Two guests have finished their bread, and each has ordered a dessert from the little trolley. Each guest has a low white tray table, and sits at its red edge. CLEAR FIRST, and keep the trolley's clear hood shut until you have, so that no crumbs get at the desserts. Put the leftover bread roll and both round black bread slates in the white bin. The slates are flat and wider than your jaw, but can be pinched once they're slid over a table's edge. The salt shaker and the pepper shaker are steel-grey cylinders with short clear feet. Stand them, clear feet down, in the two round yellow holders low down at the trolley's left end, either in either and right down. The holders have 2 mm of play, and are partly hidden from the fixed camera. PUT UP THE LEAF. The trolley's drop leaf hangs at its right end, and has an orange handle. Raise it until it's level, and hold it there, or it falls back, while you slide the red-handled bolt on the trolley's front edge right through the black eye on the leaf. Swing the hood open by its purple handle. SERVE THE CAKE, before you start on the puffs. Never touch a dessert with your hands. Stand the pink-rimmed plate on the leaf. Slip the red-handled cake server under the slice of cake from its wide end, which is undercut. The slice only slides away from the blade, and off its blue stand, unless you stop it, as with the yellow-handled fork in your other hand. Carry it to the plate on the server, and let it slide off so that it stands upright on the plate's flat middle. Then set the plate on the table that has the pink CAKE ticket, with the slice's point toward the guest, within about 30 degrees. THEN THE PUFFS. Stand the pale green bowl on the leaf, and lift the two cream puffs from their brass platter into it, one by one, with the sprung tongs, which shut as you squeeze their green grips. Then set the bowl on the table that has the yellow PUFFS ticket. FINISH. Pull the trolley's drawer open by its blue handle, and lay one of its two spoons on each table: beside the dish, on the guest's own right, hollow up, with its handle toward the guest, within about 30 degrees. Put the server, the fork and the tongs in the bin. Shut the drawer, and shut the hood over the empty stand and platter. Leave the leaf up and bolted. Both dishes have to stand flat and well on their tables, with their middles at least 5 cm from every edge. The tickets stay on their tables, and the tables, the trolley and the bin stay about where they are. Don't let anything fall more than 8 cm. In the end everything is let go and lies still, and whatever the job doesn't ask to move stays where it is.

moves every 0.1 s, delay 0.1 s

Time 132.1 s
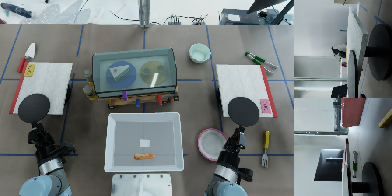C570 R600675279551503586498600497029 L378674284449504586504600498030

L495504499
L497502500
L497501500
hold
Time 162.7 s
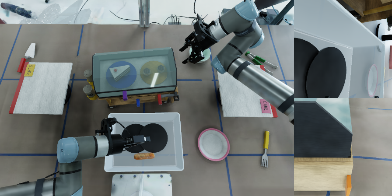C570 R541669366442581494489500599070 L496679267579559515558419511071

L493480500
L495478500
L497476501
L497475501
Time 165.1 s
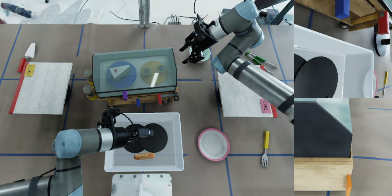C570 R541669366442581494489500599070 L500669273571568518568427509071

L527504544504499525500
L524500546504498526500
L520494546504498527500
L516488546503498528500
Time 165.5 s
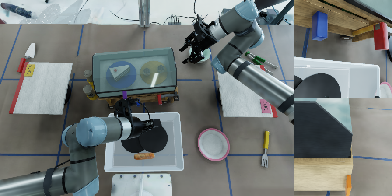C570 R541669366442581494489500599070 L506671283556580521581442507071

L511482545502498528500
L505476543501498528500
L500471539501498528500
L496466535500498527500
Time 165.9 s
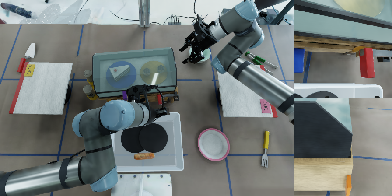C570 R541669366442581494489500599070 L510667294536590524592461508071

L492463531499498525500
L490461526499498524500
L488460522498499521500
L487462518498499519500
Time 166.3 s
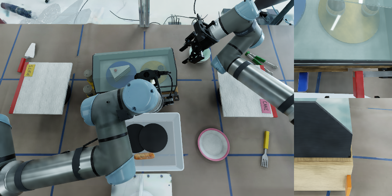C570 R541669366442581494489500599070 L508659302515596524598482509071

L488465514498499516500
L489471510499499513500
L492478507499499509500
L495486504499499506500
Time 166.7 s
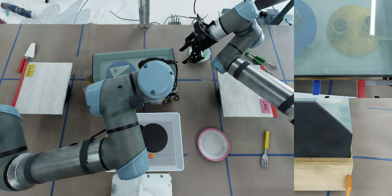C570 R541669366442581494489500599070 L505651306502597523599496510071

L497492503500500504500
L499496501
L499498501
hold
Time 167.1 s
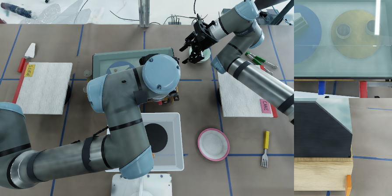C570 R541669366442581494489500599070 L504648306498597522599500511071

hold
hold
hold
hold
R497505500500500500465 L501500500500500499460
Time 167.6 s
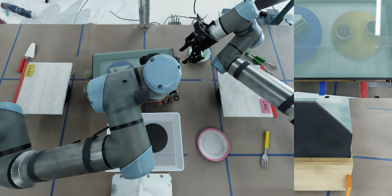C570 R541669366442581494489500599070 L504648307497597523599501511071

R493510500500500500465 L501500500500499499460
R490514499500500500465 L501500500500499499460
R486517498
R485519498500500500476 L499501499500500500460
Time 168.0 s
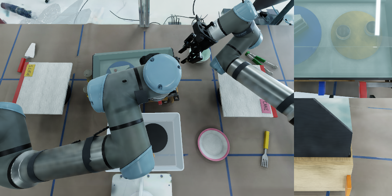C570 R540671366442581494489500599042 L505648307498597523599500511042

R485519498500500500492 L499501499500500500460
R485520498 L499500499500500500470
R484520498 L500500499500500500470
R484520498 L500499499500500500480
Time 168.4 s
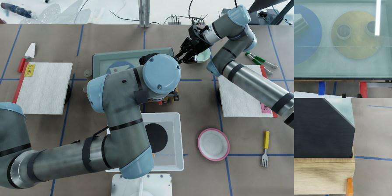C570 R537675366442581494490500599034 L504648307497597523599500511014

R484520498 L500500500500500500494
R484520498
R484520498
R488515498
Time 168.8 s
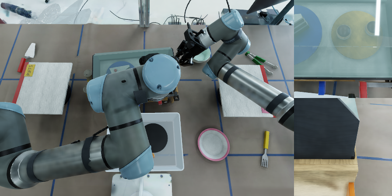C570 R533680366442581494490500599034 L504648307498597523599500511001

R491510499
R495506499500500500465
R497503499500500500465
R498502499500500500465
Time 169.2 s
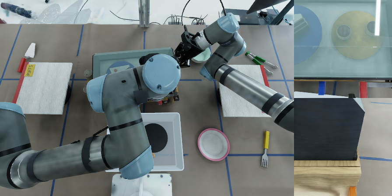C570 R531683366442581494490500599034 L504648307498597523599500511001

hold
R499500500500500501476
R499500500500499501490
R499500500500499500490
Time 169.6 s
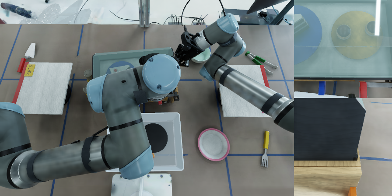C570 R531683365442581494490500599009 L504648307498597523599500511001

R499500499500500500490
hold
hold
hold
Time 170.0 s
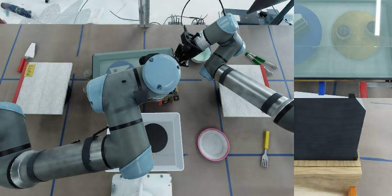C570 R530683366442581494489500599009 L504648307497597523599500511001

hold
R505497500500499498490
R511495500500499497490
R515492501500499495490
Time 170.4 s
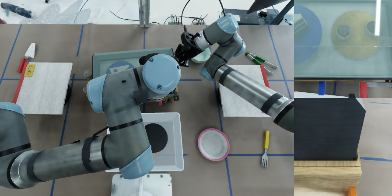C570 R530683366442581494490500599009 L504648307497597523599500511001

R520488502501499495490
R522485503501500494490 L500505500
R522483503501500494490 L501511500
R520481503501500494490 L501517500
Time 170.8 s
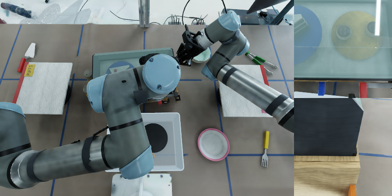C570 R535681366446584494489500599009 L504648307497597523599500511001

R519479503501500494490 L501522499
R517478503501500494490 L501524499
R516476503501500493490 L501525499
R514475503501500493490 L501525499
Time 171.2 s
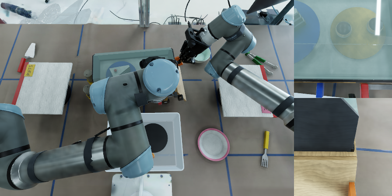C570 R538677366450587494489501599009 L504653307497597523599500511001

R512474503501500493490 L501525499
R510473503501500494490 L501525500
R508473502501499494490 L502524500
R506473502501499494490 L507519500
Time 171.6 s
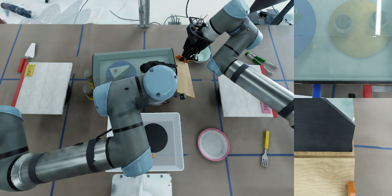C570 R541672366456589495489501599009 L504658307497597523599500511001

R504474501502499494490 L511514501
R502478501501500495490 L511509501
R501479501501500496490 L514505501
R500481501501500496490 L516502501
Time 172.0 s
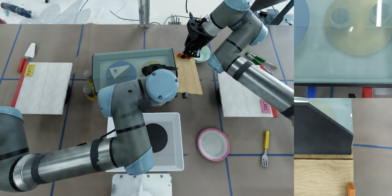C570 R542667367460592495489501599009 L506662307497597523599500511001

R499481500501500496490 L516501501
R499485500 L513500500
R499486500 L513499500
R498486501501500498490 L513499500
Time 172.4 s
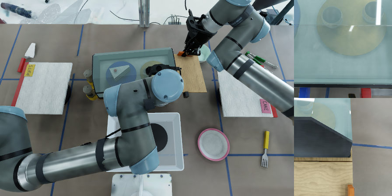C570 R542663366464593496489501599009 L509663307497597523599500511001

R498486501501500498490 L513499501
R497486501501500497490 L513499501
R498488501 L511499501
R498490501 L508499500
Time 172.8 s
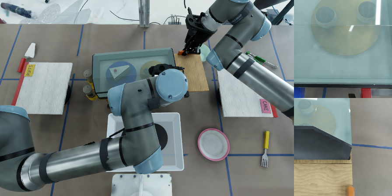C570 R542661366466594496490500599009 L511663308497597523599500511001

R499492501 L506499500
R499494501 L506499500
R500495501 L507499500
R500496501 L508499500
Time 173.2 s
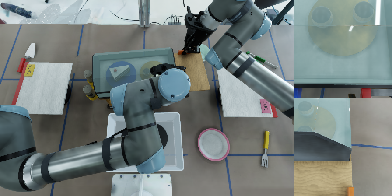C570 R541660366467594496490500599009 L513663308497597523599500511001

R500497501 L508499500
R500497501 L508499500
R501498501 L508499500
L508499500
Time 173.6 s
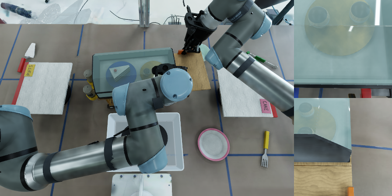C570 R541659366467594496489500599009 L514663308497597523599500511001

L508499500
R502501501 L507499500
R502501501 L507499500
R502501501 L506499500
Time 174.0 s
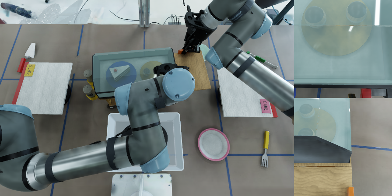C570 R541659366466594496489500599009 L515663308497597523599500511001

R502501501 L506499500
R502501501 L506499500
R502501501 L506499499
R502501501 L507499499
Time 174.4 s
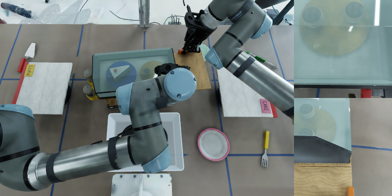C570 R541659366466594496489500599009 L516663308497597523599500511001

R502502501 L507499499
R502502501 L507498499
R501502501 L506498499
L505498499
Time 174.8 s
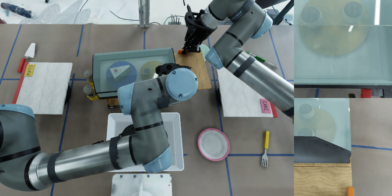C570 R541659367467594496489500599009 L517663308497597523599501512000

L505498499
L504498499
L504498499
L504498499
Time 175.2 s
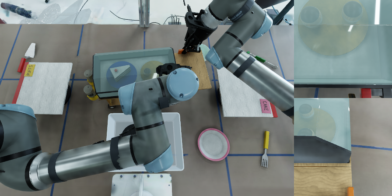C570 R541659367466594497489500599009 L517663309497597523599501512000

L503499499
hold
hold
hold
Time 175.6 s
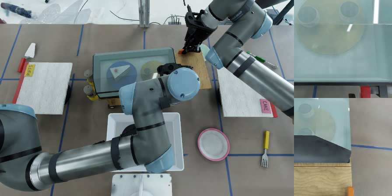C570 R541659367466594497489500599009 L519663308498597523599500511000

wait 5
L502500500
L505500501
L508500501
L512499501
L511499501
L509498501
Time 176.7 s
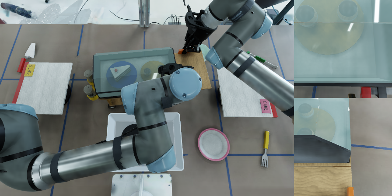C570 R541659367466594497489500599009 L519663308497597522599500512000

L506498500
L504498500
R499500499500499500525 L504498500
R499500499500499500525 L503498500
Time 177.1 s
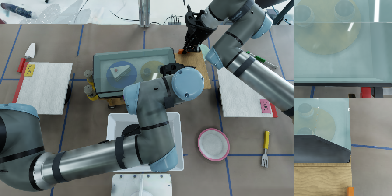C570 R542659367467594497489500599009 L521663309497597522599501512000

R499500499500499500525 L503498500
R499500499500500500525 L502498500
R499500499500500500518
hold
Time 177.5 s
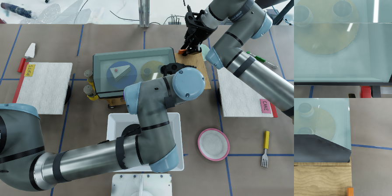C570 R542659367467594497489500599033 L521663308497597523599500511000

hold
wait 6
R503494500 L498497500
R505489501 L495495500
R507483501 L493492499
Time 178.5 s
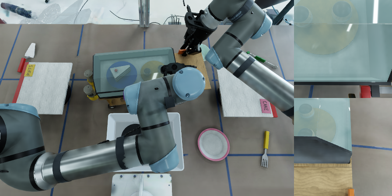C570 R541659366467594497489500599034 L521662308498597523599500511000

R509479502 L491491500
R509481502 L491493500
R509481502 L492491501
R509480502 L494490501
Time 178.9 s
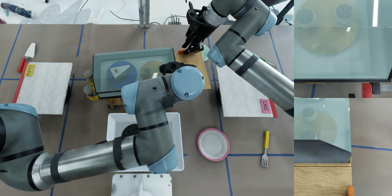C570 R543654366467594496489500599034 L520660308498597523599500511000

R510478502 L494488501
R510477502 L495486501
R509481502 L496488501
R507486502 L496488501
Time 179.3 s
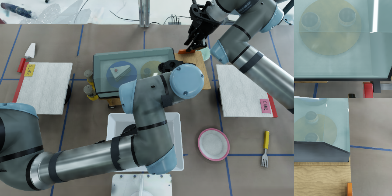C570 R544650367467594496489500599034 L519658308498597523599500511000

R505491502 L497488502
R503495502 L498488502
R503497502 L499488502
R502498501 L499489502
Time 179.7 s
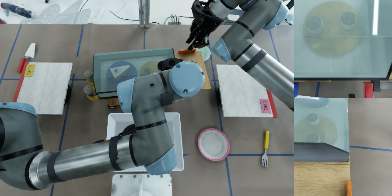C570 R545648367467594496489500599034 L518655308498597523599500511000

R501499501 L499490501
L499491501
L499491501
L499492501
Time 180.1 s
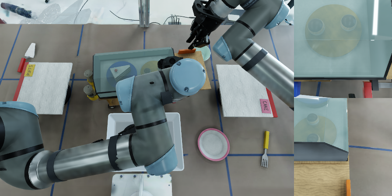C570 R546647367467594497489500599034 L518653308498597523599500511000

L499492501
L499493502
L499494502
L499494502
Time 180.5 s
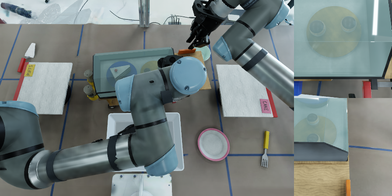C570 R546647367467594497489500599034 L518651308498597523599500511000

L499495501
L499495501
L499495501
L499495501
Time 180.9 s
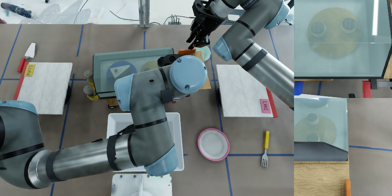C570 R546647367467594497489500599034 L518650308498597523599500511000

L499495502
L499495502
L499495502
L499495501
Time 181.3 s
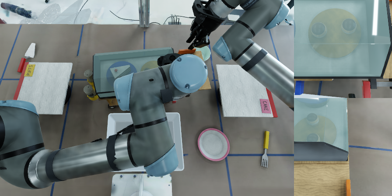C570 R546647367467594497489500599034 L518649308498597523599500511000

L499495501
L499496501
L500497501
L500498502
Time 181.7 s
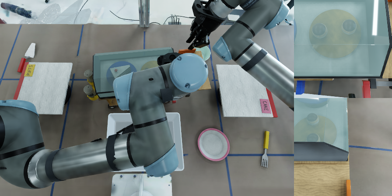C570 R545647367467594497489500599034 L518648308498597523599500511000

L500499502
hold
hold
hold
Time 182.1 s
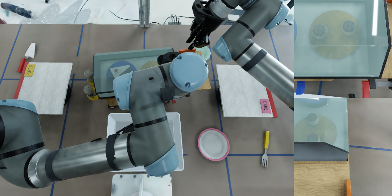C570 R546647367467594497489500599034 L518648308498597523599500511000

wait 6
L492500499502500501500
L472501500506500501500
L446499500513500503500
L423495498518500503500
L413490498520500503500
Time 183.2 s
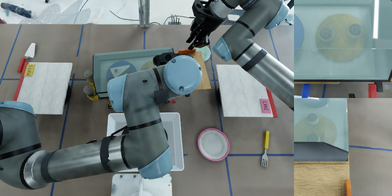C570 R545647367467594497489500599034 L512648309496596527599500511000

L421487497518500503500
L443489497513500502500
L464492498508500501500
L480495498504500501500
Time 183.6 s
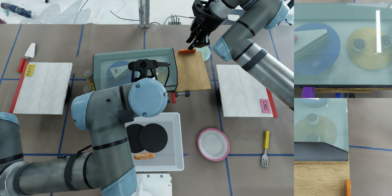C570 R545647367467594497489500599034 L494645309494591541599501512000

L490498498
L495499498
L498500498
hold
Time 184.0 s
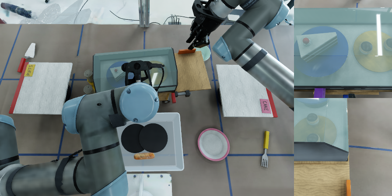C570 R545647367467594497489500599034 L490644308494590543599501512000

hold
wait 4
L492498494503500500500
L474491481509500501500
L456482469515501501500
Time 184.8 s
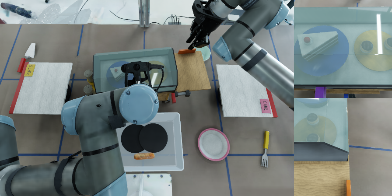C570 R545647367467594497489500599034 L490644308494590544599501512000

L451478466517501501500
L460481473513501500500
L473486483509500500500
L485491491505500500500
